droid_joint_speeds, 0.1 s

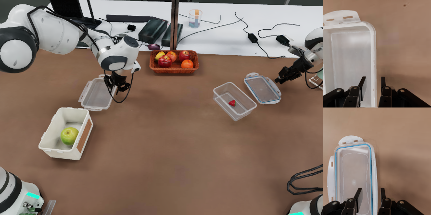R joints -29 49 19 -83 14 125 -38, 702 -611 59, 3 45 -89, 25 -87 -43, 36. L joints -22 38 -11 -99 34 124 -48, 572 296 47, 4 37 -93, -5 -93 -37, 29. Camera -186 -20 863, 63 5 -78, 7 -100 0

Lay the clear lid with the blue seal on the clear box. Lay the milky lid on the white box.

[0.01, 0.03, 0.01, -0.04, 0.00, 0.07, -0.01, 0.60, 0.00, 0.00, 0.00, 0.00, 0.00, 0.00, 0.00, 0.69]
